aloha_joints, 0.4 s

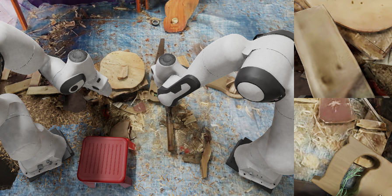R joints 1 26 -4 -132 2 159 -19, 313 -47 103, 2 1 -100, 90 44 2, 64. L joints -1 -7 21 -170 9 165 28, 272 286 157, 2 -1 -100, -39 -92 0, 46. Camera -234 14 1115, 45 1 -90, 5 -100 1
[-0.020, -0.115, 0.375, -2.960, 0.160, 2.874, 0.483, 0.58, 0.025, 0.451, -0.065, -2.301, 0.038, 2.774, -0.329, 0.82]

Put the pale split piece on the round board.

[-0.038, 0.002, 0.363, -2.860, 0.154, 2.928, 0.499, 0.50, -0.021, 0.328, -0.036, -2.574, 0.063, 2.919, -0.358, 0.82]
